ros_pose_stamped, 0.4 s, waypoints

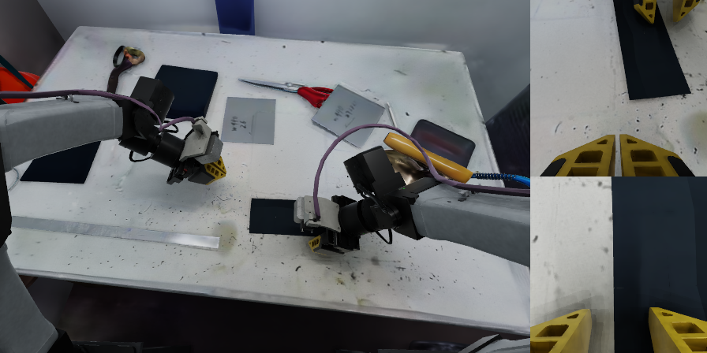R 243 -104 16, 3 57 -82, 100 -3 1, 37. L 344 90 73, -11 -80 -59, -99 13 1, 3. Camera 51 -10 600, 48 1 -88, 2 -100 0
right_pose: {position: {x: 0.2426, y: -0.1041, z: 0.0161}, orientation: {x: -0.683, y: -0.665, z: -0.221, w: 0.205}}
right_gripper: {position: 0.0372}
left_pose: {position: {x: 0.3440, y: 0.0897, z: 0.0734}, orientation: {x: 0.590, y: -0.668, z: 0.297, w: 0.343}}
left_gripper: {position: 0.0028}

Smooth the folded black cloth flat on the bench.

right_pose: {position: {x: 0.2397, y: -0.1064, z: 0.0112}, orientation: {x: -0.686, y: -0.664, z: -0.210, w: 0.211}}
right_gripper: {position: 0.0380}
left_pose: {position: {x: 0.3372, y: 0.0902, z: 0.0763}, orientation: {x: 0.587, y: -0.668, z: 0.296, w: 0.349}}
left_gripper: {position: 0.0029}
